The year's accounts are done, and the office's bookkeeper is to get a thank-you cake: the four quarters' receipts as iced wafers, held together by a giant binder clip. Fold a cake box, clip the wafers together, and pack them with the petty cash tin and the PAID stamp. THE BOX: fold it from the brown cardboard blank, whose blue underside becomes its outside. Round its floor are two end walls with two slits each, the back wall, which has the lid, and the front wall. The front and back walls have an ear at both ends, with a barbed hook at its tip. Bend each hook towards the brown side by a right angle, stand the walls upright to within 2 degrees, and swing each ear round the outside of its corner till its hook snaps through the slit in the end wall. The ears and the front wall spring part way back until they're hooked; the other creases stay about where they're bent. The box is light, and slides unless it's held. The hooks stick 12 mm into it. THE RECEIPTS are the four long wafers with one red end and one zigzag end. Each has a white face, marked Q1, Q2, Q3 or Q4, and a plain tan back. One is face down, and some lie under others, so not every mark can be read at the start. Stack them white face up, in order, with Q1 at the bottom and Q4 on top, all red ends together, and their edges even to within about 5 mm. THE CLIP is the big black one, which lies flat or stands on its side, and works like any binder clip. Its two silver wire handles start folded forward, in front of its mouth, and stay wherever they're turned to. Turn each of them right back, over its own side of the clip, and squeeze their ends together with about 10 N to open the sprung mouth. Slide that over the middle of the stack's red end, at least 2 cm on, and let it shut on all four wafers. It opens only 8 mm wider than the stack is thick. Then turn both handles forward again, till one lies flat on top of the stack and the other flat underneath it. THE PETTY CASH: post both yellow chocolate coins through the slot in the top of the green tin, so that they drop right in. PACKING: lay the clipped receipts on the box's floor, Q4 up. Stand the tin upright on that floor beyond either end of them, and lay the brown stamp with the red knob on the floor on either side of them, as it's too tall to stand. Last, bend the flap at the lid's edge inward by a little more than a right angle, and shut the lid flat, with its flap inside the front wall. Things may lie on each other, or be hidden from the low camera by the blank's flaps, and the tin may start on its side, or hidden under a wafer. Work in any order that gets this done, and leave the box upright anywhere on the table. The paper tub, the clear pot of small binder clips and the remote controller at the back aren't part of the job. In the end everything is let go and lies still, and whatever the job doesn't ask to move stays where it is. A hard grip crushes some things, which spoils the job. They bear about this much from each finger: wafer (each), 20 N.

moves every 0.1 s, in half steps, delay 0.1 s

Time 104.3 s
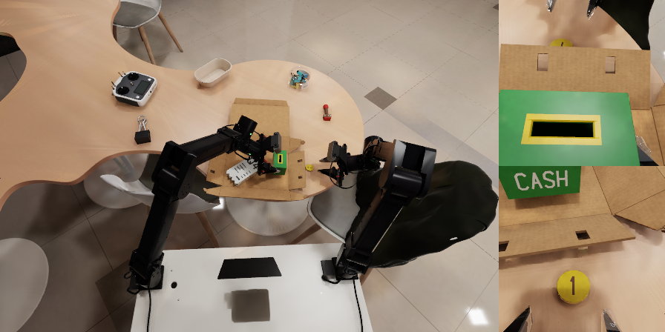C558 R567709383421556526531500595045 L529704384580559493493499400078

R496492500504500506500
R498494500
hold
hold
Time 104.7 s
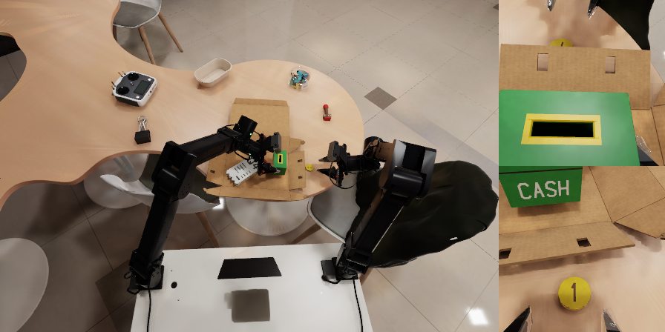C558 R566708383419553526531500595045 L529704384580559493493499400078

hold
R485508507 L500510502
R473518512 L500522502502498500500
R467528518 L500528504
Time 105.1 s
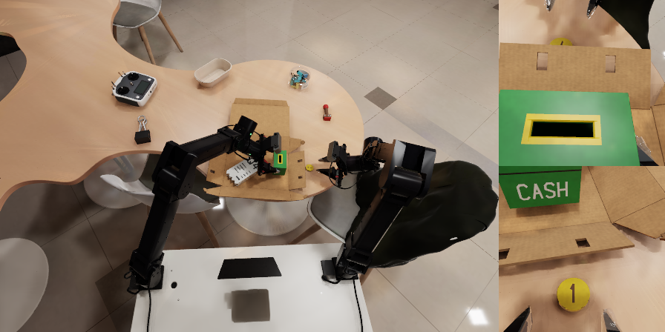C558 R564709384419553527531499595045 L529706384580559493493499400078

R469534518496500500500 L500528504
R479542513 L498520504
R487548507 L498510504
R498534504 L500504504502500502514
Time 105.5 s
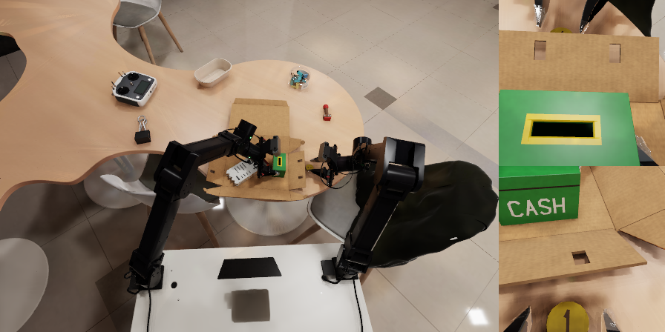C558 R559715386419552525530500595045 L529709384581559494493499400078

R502518504 L500502502502500502511
R502508502 L498502502502498502508
R502508502 L496506500
R504508500 L498504502
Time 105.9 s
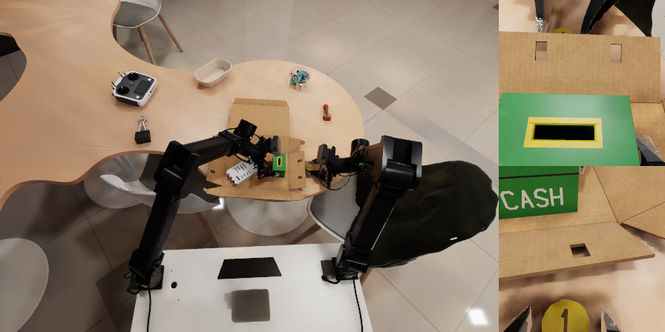C558 R559716386419552526530500595045 L529710384580559494492500400087

R504508500 L498498504
R502506500 L488470503
R502506500 L480442503
R502506500 L480442501
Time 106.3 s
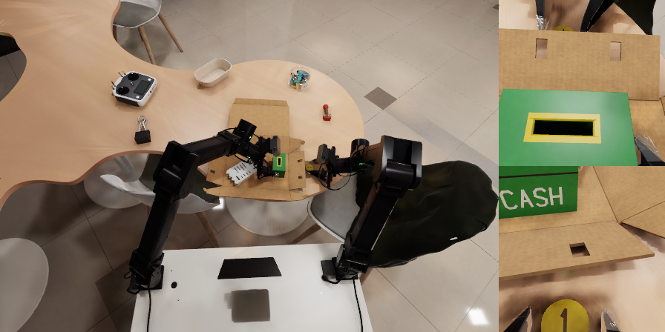C558 R559716386419552526530500595045 L527706385580560495494500400087

R504506500498502496494 L462458503498492500494
R502506500498502496494 L442474502496482502494
R502506498498502498488 L440476504496480502494
R502506496498500498488 L437484512500478502488
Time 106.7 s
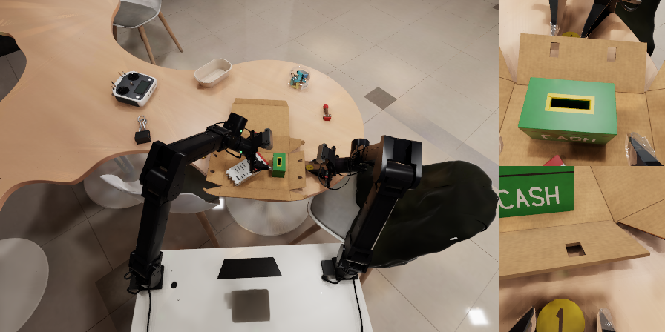C558 R560717387419552527531499595036 L518698386580560502502500400081

R500506494496500498488 L431496511500478502489
R501506492496500498488 L425502511498476502494
R500504494496500498488 L451502511500484500500
R498504494498500500494 L451500511500484500494
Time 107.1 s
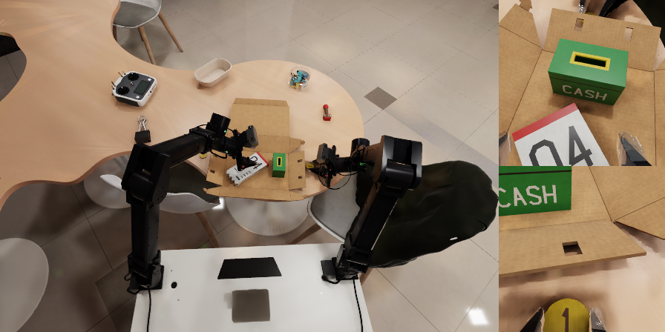C558 R560717387419553527531499595029 L504698388578561512515500401070

R498502496498500500494 L439502510500482502494
R500502498498500500494 L427500509500478502494
R500502498498500500504 L447500512500482502500
R500496498 L451500509500484502489
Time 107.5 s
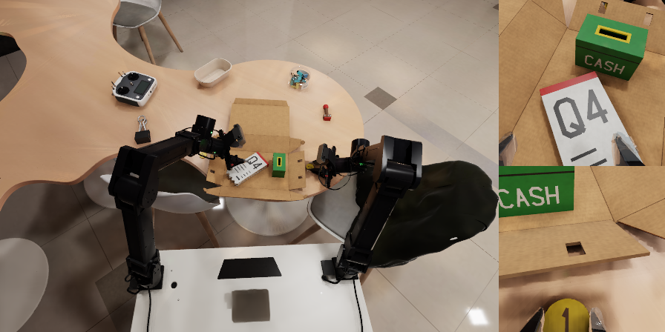C558 R560717387419552527531499595029 L493698390576562521527500404063

R500492500 L441502508500482502490
R500486500 L427502509498478502494
R500486502 L447502512500484502500
R502484504502502500500 L449502508500484500494
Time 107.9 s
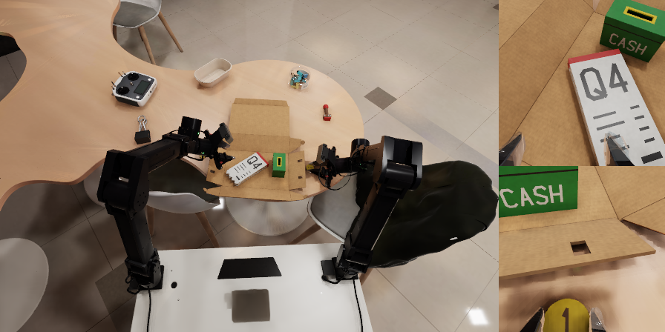C558 R560716385420554525531502595029 L481698391572563529538500407053

R501480508502504502500 L439504506500482500494
R499474510502506504500 L425504509498478502494
R499476512504504504500 L449502510500484502500
R497470514499508508500 L453510507498484502500
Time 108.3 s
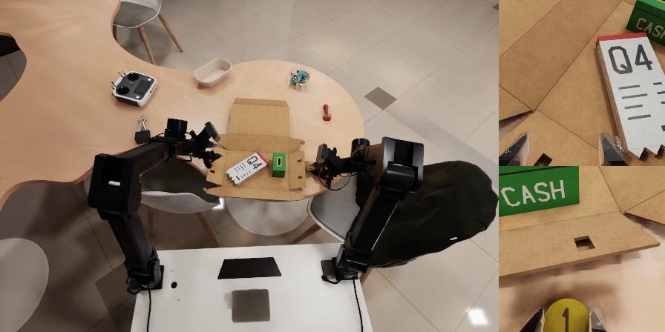C558 R560716384422557525534506594029 L470698393568563537548500412045

R497466514495514510500 L441520508498482502500
R495462514491520511500 L427526509498478502500
R495466518499514510500 L447518508500484502500
R495464520499514510500 L455522507500484500500
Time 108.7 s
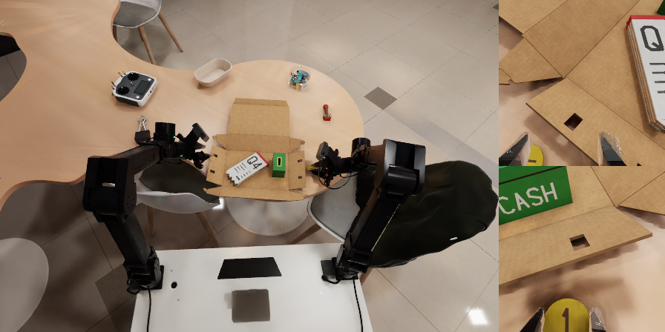C558 R560715384424560527544516589029 L459702393563564544557500418045

R495462518495516512500 L447532508500480500500
R493458518493518514500 L437542510500478502500
R493466518499512512500 L455532509500484502500
R491464517495516512500 L482516505500492502500
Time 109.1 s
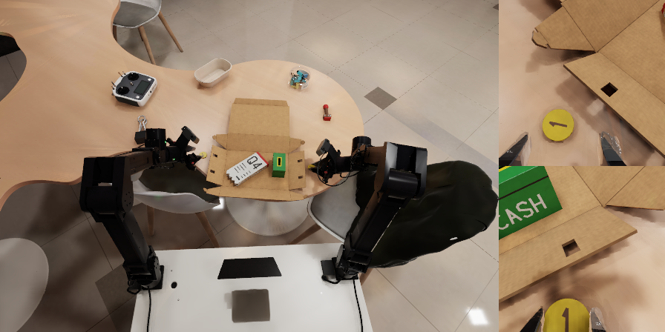C558 R560713384426561529553525581029 L450707395557564551566501425045

R491458517489524511500 L498506502
R487452517483530513500 L500506500
R485454519481532515500 L502506498
R481458517481532515500 L502506498
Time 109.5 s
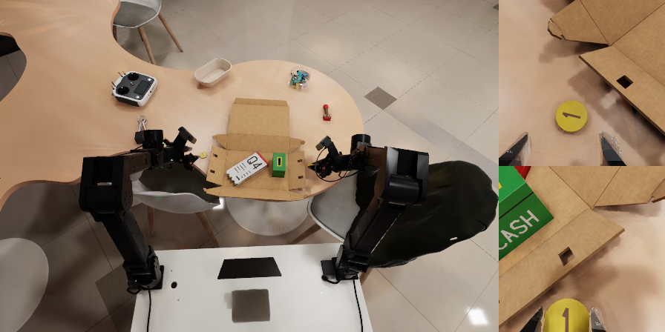C558 R559710384431565532566538565029 L449707395556564552567501426045

R481458517481532515500 L500506498
R479458517481532515500 L500504500
R479460517481532515500
R477462516481532515500
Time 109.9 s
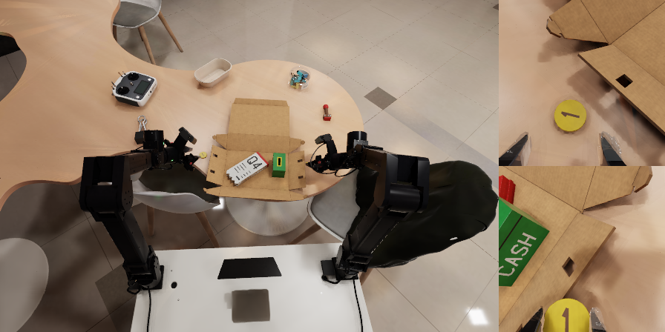C558 R557707384436569534576550541029 L449707395556565552567501426045

R477462516481532515500
R475462516479532515500
R473462516479530515500
R473462516481530515500
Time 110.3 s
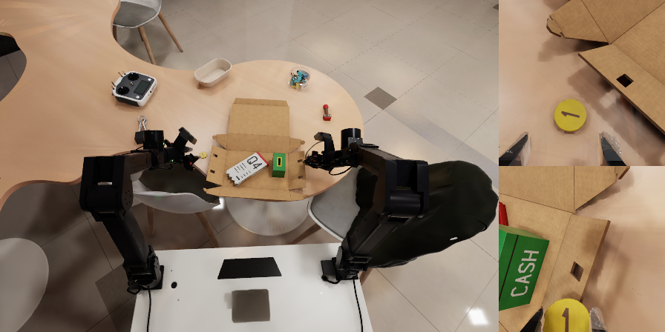C558 R554705383442574533581557513029 L449707395556565552567501426045

R473462516481532515500
R473464516479532515500
R471464516479532517500
R471464514479532517500
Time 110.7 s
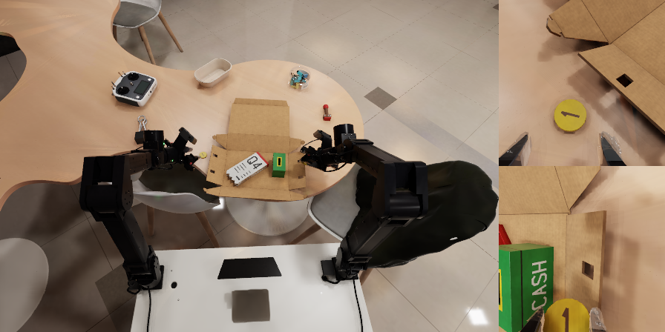C558 R550704383447579531579559485029 L449707395556565552567501426045

R471464514479532515500
R471464516481530515500
R469464516481530515500
R469468514479532517500
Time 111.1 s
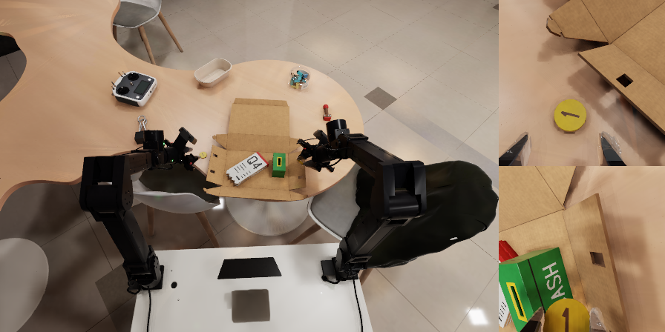C558 R547701383451583527571556458029 L449707395556565552567501426045

R469470514477532516500
R469472514477532516500
R467470514477532516500
R467472514477532516500
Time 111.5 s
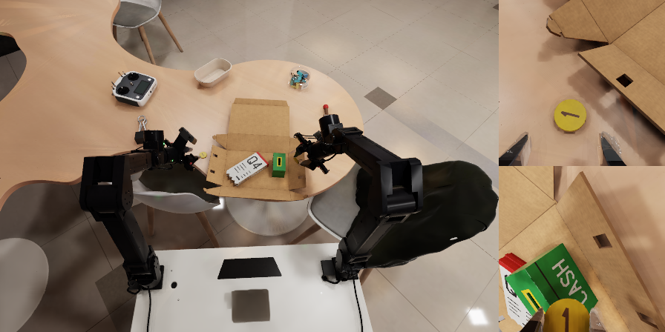C558 R543700383454586522558548434029 L449707395556565552567501426045

R467472514477532516500
R467474512477532516500
R467474512477532516500
R467476512475532516500
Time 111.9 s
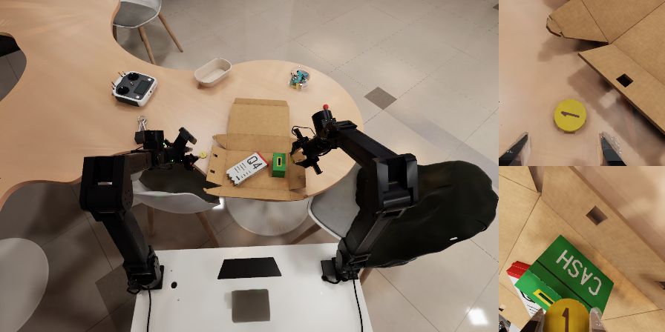C558 R539698382455588515540535415029 L449707395556565552567501426045

R465476512475532516500
R465480512475532516500
R465482512477532516500
R465484512479530517500
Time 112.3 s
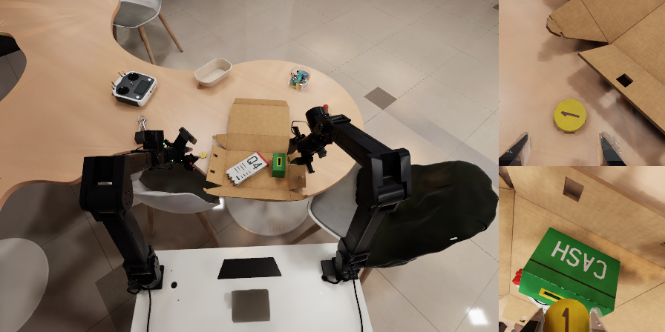C558 R536698382456589508520518404029 L449707395556565552567501426045

R467486510481528517500
R469484512485522517500
R471484512485520517500
R469484512485520519500
